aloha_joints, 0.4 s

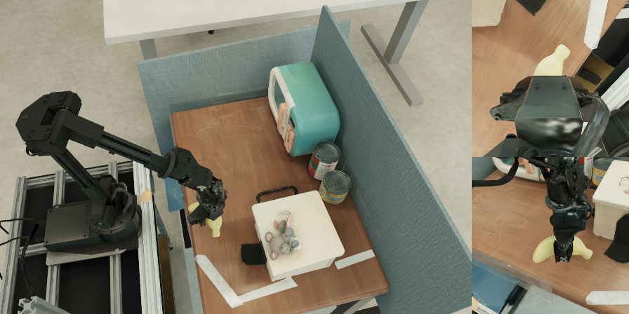R joints -12 -9 46 3 50 45, 206 -40 61, -1 1 -100, -85 -53 0, 40. Camera 205 -381 801, 10 54 -83, 98 -17 0
[-0.212, -0.158, 0.805, 0.054, 0.876, 0.779, 0.71]

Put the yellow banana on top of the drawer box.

[-0.231, -0.138, 0.648, 0.048, 1.005, 0.819, 0.36]
